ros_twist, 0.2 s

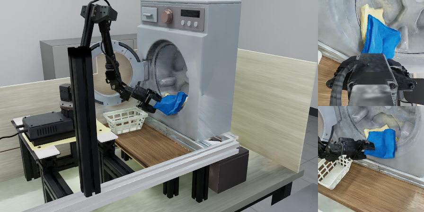R 301 20 120, 73 -52 -45, 12 -55 83, 52. Camera -299 -882 497, 53 78 -33, 83 -56 0

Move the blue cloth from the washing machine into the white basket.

twist: {linear: {x: 0.010, y: -0.010, z: -0.002}, angular: {x: 0.00, y: 0.00, z: 0.00}}
gripper: {position: 0.051}
